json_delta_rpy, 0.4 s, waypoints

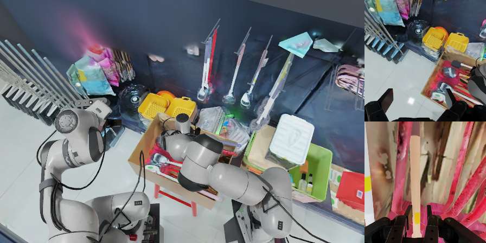R 463 20 636, -1 -4 -100, -96 28 0, 28. L 350 364 1145, 48 -1 -88, 3 -100 3, 88. Camera -154 39 1988, 51 0 -86, -5 -100 -2

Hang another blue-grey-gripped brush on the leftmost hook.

{"right": {"position": {"x": 6.8, "y": 3.8, "z": -15.0}, "rotation": {"roll": 0.4, "pitch": -0.3, "yaw": 0.4}}}
